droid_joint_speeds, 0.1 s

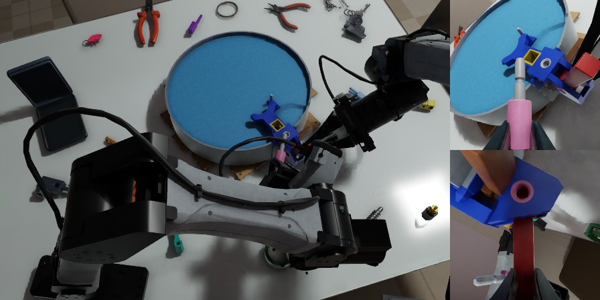R joints 17 119 78 -69 -63 33, 263 -65 105, -41 81 -43, -63 -59 -51, 13. L joints -80 116 80 -66 -62 -67, 206 -9 125, 86 25 -45, -3 -85 -52, 16. Camera -88 -1 737, 46 12 -88, 13 -99 -7

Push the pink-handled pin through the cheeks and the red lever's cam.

[0.01, 0.02, 0.00, 0.03, 0.00, 0.02, 1.00, 0.00, 0.00, 0.00, 0.00, 0.00, 0.00, 1.00]
